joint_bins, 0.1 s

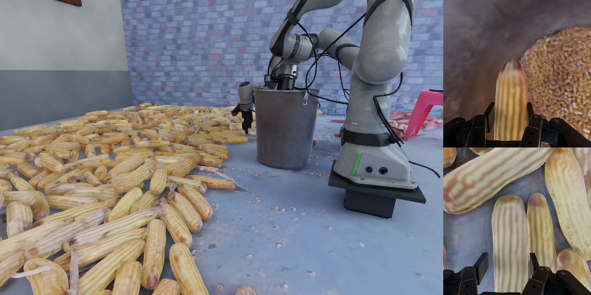R joints -6 54 2 -93 -37 144 27, 670 -419 26, 3 -33 -94, -3 -95 33, 60. L joints 5 -4 -50 -144 15 127 -56, 320 92 239, 2 34 -94, 1 -94 -34, 46. Camera 55 1175 429, 44 -85 -30, -89 -46 0

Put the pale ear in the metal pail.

128 128 128 128 128 128 128 171 127 137 130 128 139 131 119 18
